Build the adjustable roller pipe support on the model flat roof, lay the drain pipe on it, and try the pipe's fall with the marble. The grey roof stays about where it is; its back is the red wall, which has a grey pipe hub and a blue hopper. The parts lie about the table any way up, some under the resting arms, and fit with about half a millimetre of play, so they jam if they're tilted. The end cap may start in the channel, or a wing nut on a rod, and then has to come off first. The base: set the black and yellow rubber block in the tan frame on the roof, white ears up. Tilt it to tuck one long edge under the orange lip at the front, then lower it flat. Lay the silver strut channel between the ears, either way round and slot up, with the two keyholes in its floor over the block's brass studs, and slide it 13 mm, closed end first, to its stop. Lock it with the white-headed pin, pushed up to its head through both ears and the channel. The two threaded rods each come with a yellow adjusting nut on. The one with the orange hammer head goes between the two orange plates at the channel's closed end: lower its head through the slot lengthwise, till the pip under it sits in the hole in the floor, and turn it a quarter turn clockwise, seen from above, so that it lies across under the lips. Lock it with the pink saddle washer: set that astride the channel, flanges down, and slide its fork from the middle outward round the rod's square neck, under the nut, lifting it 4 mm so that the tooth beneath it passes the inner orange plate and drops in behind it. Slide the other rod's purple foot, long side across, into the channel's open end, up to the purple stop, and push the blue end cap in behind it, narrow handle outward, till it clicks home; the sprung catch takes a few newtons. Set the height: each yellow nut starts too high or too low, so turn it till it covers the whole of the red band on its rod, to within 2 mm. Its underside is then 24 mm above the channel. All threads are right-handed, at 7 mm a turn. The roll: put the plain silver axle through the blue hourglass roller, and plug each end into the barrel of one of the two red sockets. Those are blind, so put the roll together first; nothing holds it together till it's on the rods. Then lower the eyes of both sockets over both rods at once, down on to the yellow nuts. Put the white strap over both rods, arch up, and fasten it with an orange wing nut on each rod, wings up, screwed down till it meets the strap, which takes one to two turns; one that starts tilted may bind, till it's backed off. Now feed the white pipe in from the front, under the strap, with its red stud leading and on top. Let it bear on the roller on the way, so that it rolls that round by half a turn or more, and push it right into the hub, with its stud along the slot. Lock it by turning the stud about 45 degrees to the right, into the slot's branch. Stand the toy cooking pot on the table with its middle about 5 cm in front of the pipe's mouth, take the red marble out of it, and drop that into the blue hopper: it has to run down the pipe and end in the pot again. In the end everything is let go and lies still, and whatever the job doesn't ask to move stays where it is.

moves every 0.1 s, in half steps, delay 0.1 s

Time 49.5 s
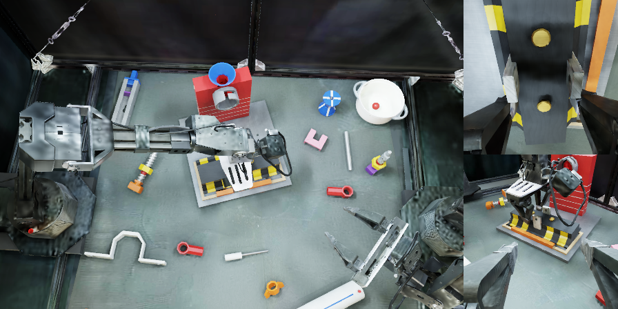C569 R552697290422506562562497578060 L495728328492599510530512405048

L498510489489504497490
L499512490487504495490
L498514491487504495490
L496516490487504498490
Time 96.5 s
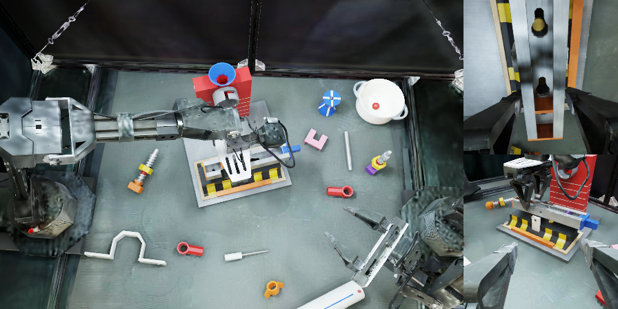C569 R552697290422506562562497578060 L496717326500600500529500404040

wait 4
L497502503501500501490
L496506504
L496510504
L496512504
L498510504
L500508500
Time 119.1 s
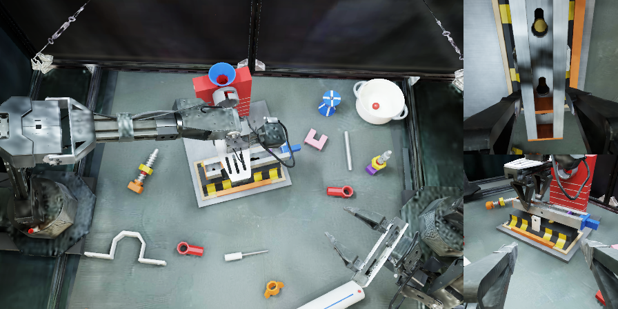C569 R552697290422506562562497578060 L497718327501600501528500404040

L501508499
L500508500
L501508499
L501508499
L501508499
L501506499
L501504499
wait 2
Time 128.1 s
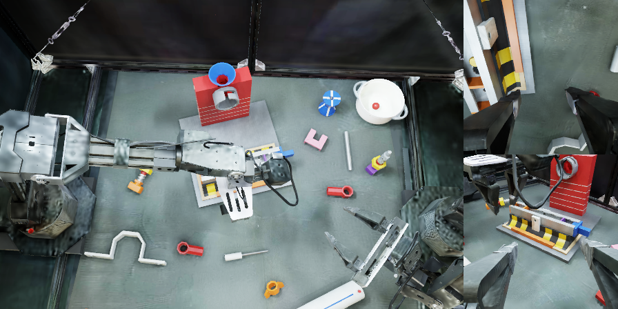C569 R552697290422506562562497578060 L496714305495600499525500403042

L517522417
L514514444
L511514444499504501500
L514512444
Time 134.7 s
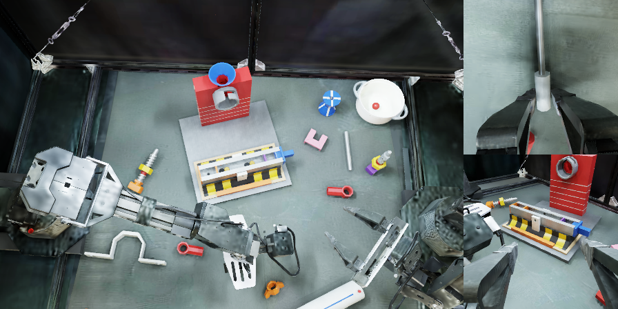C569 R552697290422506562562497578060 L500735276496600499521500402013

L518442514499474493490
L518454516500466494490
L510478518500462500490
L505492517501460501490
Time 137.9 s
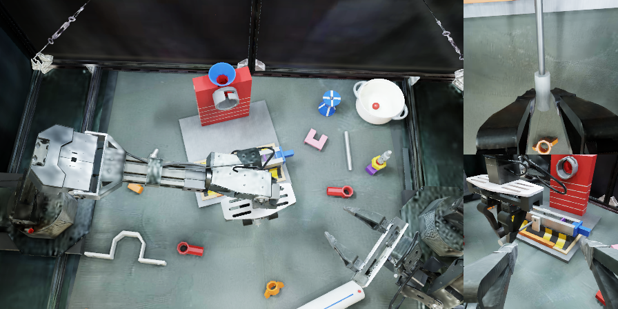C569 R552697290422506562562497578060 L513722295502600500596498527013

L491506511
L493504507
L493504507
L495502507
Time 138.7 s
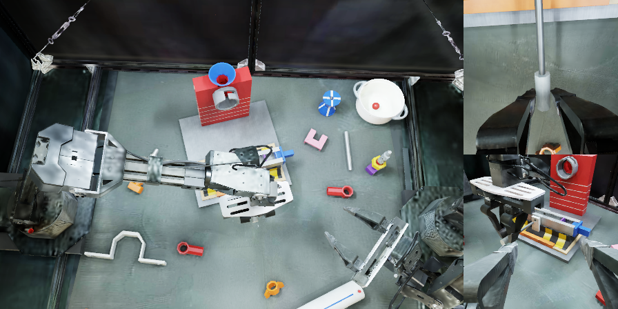C569 R552697290422506562562497578060 L512723297501600500596499527013

hold
L500496500
L501496499
hold
L500498503
L498498507
L498498513501498501490
L495500515
L496500514
L498502513503498500490
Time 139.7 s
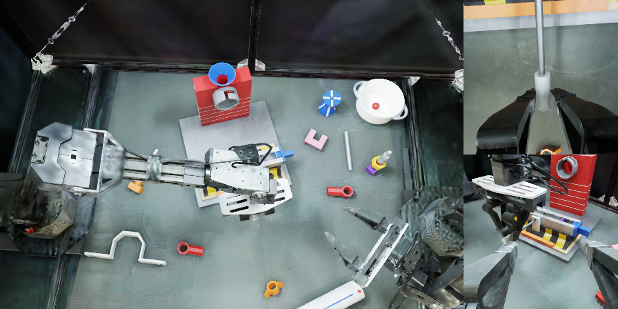C569 R552697290422506562562497578060 L511723298500600501596500527013

L497502508
L498500504
hold
hold
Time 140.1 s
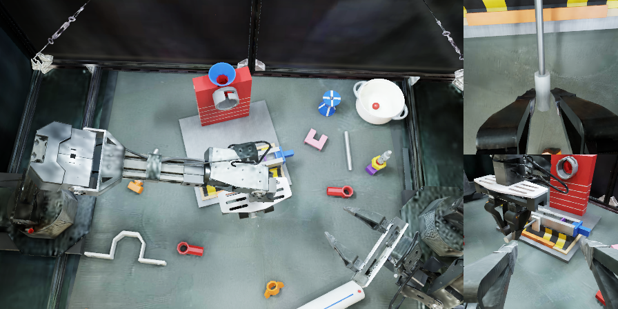C569 R552697290422506562562497578060 L511723299500600502596500527013

L498500507
L498500513
L496500517
L498498518501498501490
L496498520
L498498521
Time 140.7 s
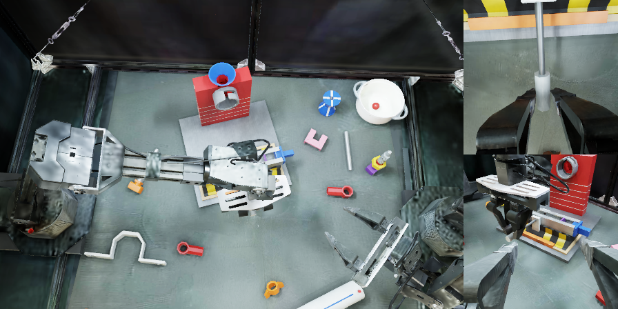C569 R552697290422506562562497578060 L511724301500600502596500528013

L496498525
L496498522
L498498521
L498496518
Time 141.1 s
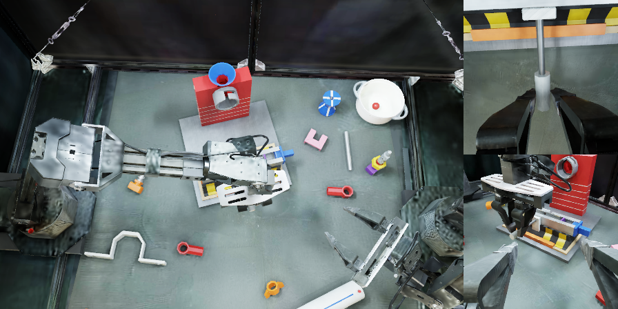C569 R552697290422506562562497578060 L510724304499600502596500529013

L496498517500498500490
L496496520
L496498520
L496498520
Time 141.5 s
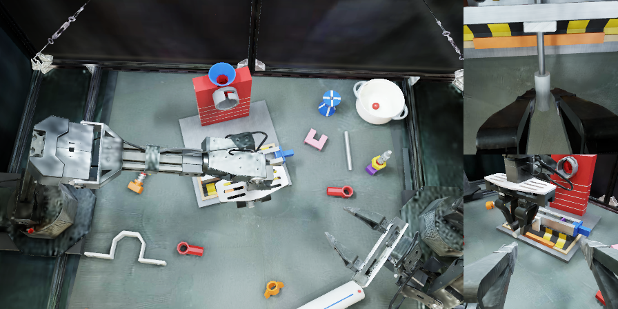C569 R552697290422506562562497578060 L509724305499600502596500529013

L496496520
L496498522
L496498520
L495498521
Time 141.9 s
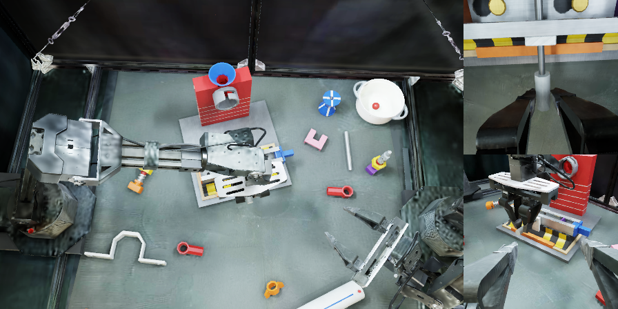C569 R552697290422506562562497578060 L509724308499600502596500529013

L495498521
L498498518
L496498520
L496498520
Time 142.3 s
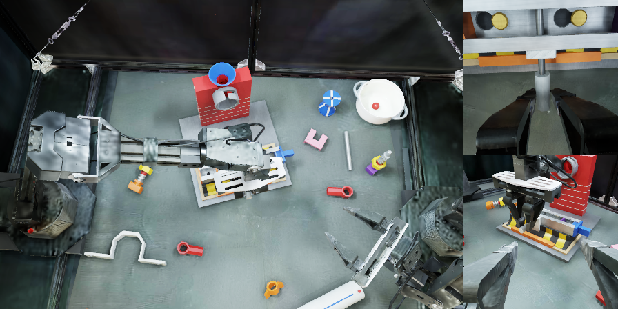C569 R552697290422506562562497578060 L508724311499600502596500529013

L496496520
L495498524
L494498527
L496498525501496501490
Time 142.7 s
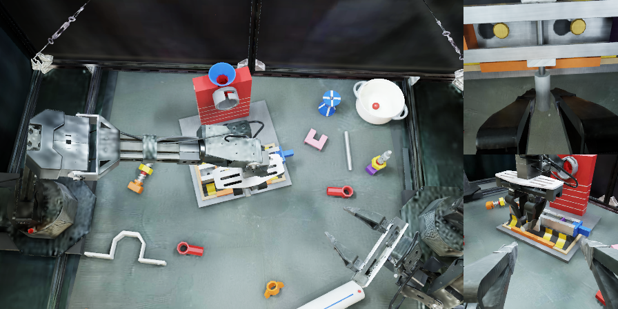C569 R552697290422506562562497578060 L507724313499600502596500529013

L496498525
L493498528
L494498529
L496496528
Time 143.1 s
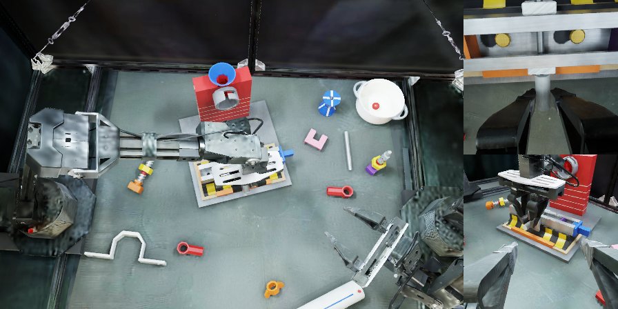C569 R552697290422506562562497578060 L507724314499600502596501529013

L494496527
L495496524
L495496524
L495498524
L495498524
L496498525
L495498524
L497496524
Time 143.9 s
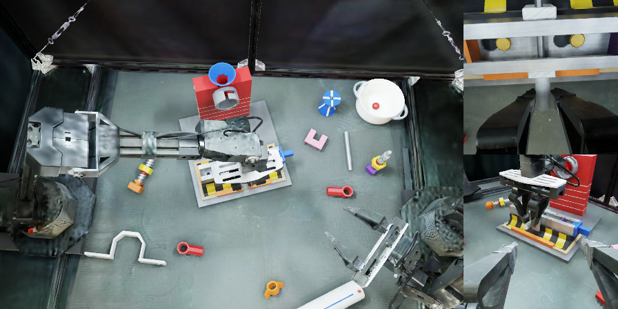C569 R552697290422506562562497578060 L507724315499600502596501528013

L495498521
L496498522
L495498521
L494502505500500503514
L493506490500502508513
L503456492500502503510
L519410480499504493500
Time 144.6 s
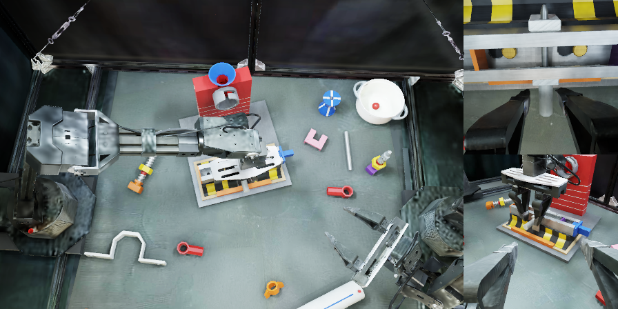C569 R552697290422506562562497578060 L505722317496600502595504530025

L511416485499506493500
L495446491497508497500
L466476498494516500500
L446484506492522500500
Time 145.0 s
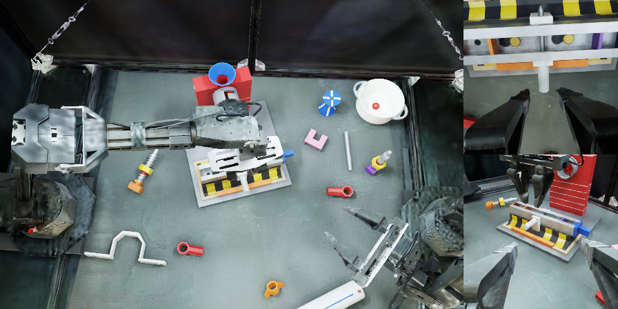C569 R552697290422506562562497578060 L504710318498600502597501525025

L430496509490522501506
L425508506490524504506
L429514499490524504500
L428514498490522504500
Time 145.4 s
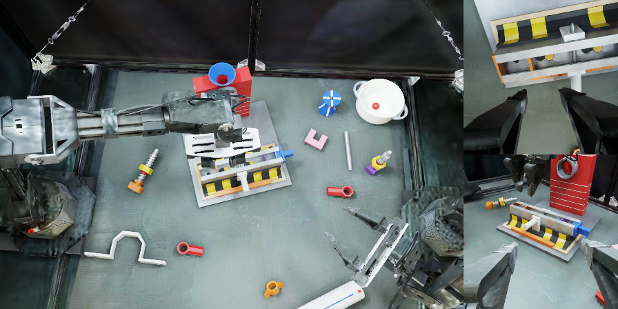C569 R552697290422506562562497578060 L492709322498600498599503513030

L425514498490522504500
L428512498491522502500
L428516501491522502506
L426518502490524501506
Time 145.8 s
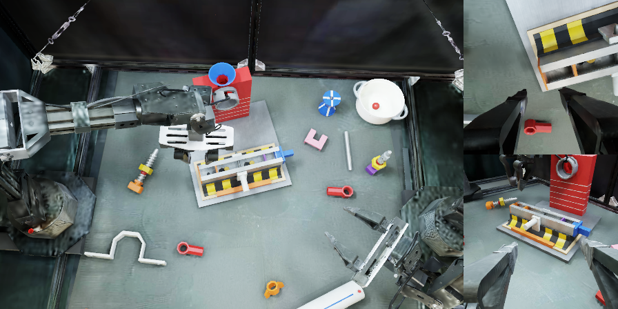C569 R552697290422506562562497578060 L476709325496600494600504498033

L430520504490522501500
L433526509490524501500
L436532515489526502500
L445534514489524502500
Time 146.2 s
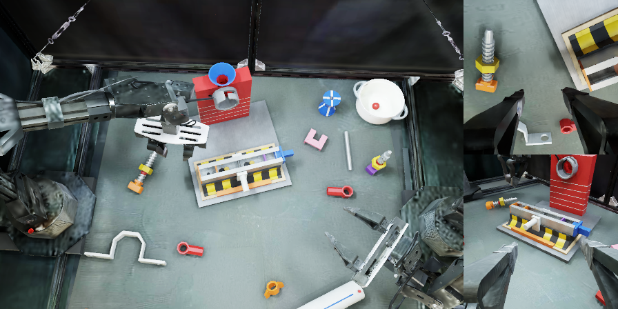C569 R552697290422506562562497578060 L462711329495599490598503482035

L454534515489522502500
L461536511489522502500
L470534508490520501500
L474530504491516502500
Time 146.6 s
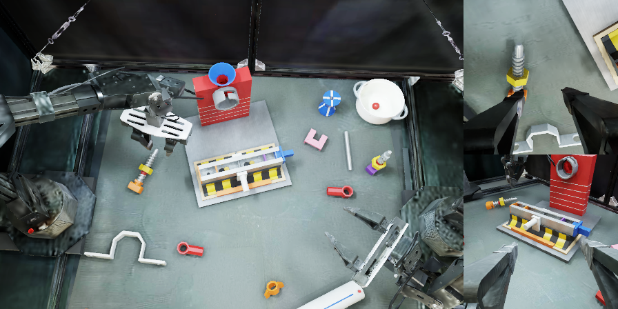C569 R552697290422506562562497578060 L455715333494599487596502471035

L484526501491512502500
L489522497493510501500
L490522495494510503500
L492520494494510503500
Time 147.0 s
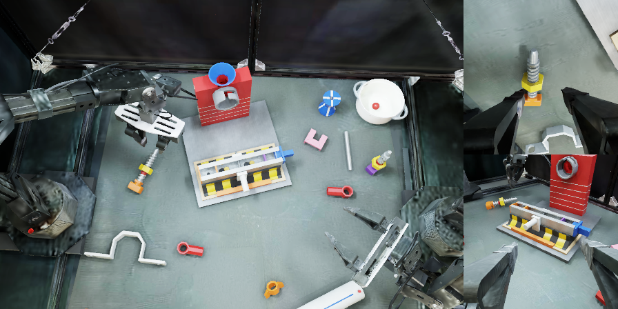C569 R552697290422506562562497578060 L450717336493599485593501464035

L490520495494510503500
L492520497493510501500
L492520497493508501500
L495518494494506503500
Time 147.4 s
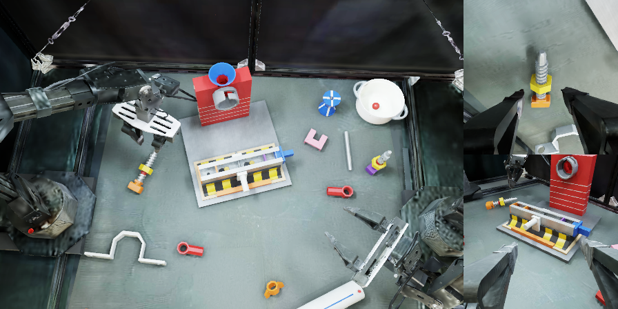C569 R552697290422506562562497578060 L448718337493598484591500460035

L500516492494504503500
L505514487494504503500
L506514486496504504500
L506514486496502504500
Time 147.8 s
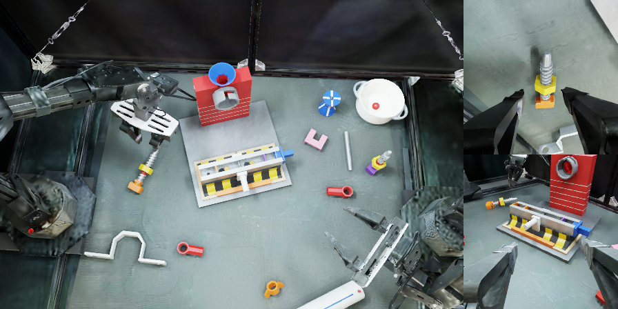C569 R552697290422506562562497578060 L447718338493598484591500459035

L506514486496502504500
L506512489
L506508492
L502504496
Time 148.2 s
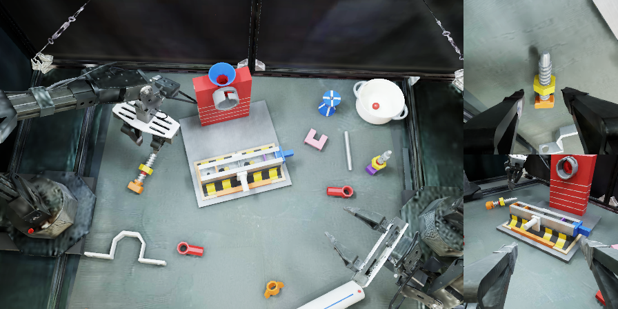C569 R552697290422506562562497578060 L447720336491598482591501458035

hold
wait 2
L513514505499502499500
L522528512497504497500
L518538505496504498500
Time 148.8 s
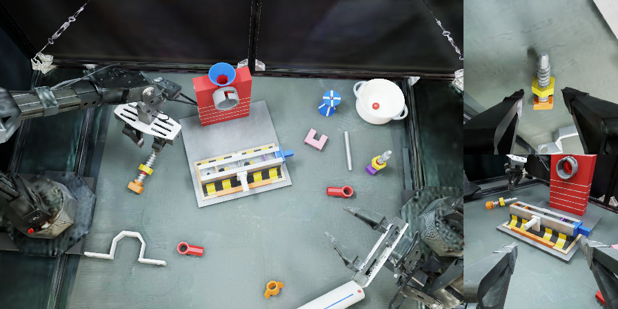C569 R552697290422506562562497578060 L449723337490598481591501458035

L506538497496504501500
L499534493496504504500
L493524493
L492520491
